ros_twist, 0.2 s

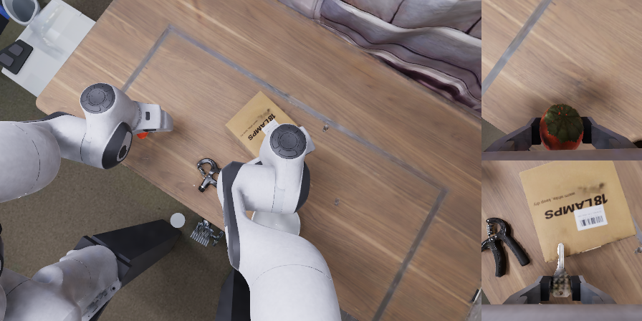R 539 -24 121, 1 0 -100, 87 -50 1, 23. L 421 347 81, 1 0 -100, 56 -83 1, 39. Camera 395 -4 961, 12 6 -99, 53 -85 1

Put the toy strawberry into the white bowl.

right_twist: {linear: {x: -0.186, y: -0.132, z: -0.013}, angular: {x: 0.00, y: 0.00, z: -1.19}}
right_gripper: {position: 0.019}
left_twist: {linear: {x: -0.005, y: -0.246, z: 0.106}, angular: {x: 0.00, y: -0.01, z: 0.37}}
left_gripper: {position: 0.036}
